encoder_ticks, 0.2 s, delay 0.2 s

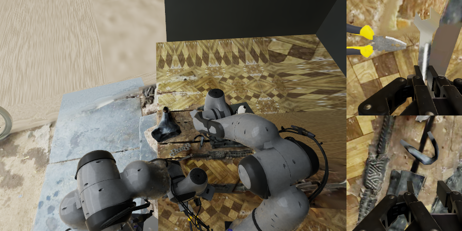R joints 25 10 -8 -127 1 136 84, 519 -144 148, 0 -2 -100, 93 37 -1, 42. L joints -36 2 -29 -157 2 159 1, 166 -54 59, 0 0 -100, 93 36 0, 17. Camera -86 19 1214, 55 4 -83, 4 -100 -2
2337,2159,1958,603,2054,3598,3006,42,1638,2068,1722,259,2073,3854,2062,17

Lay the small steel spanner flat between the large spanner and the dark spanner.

2323,2139,1954,590,2068,3596,2963,42,1638,2068,1722,259,2073,3854,2062,0
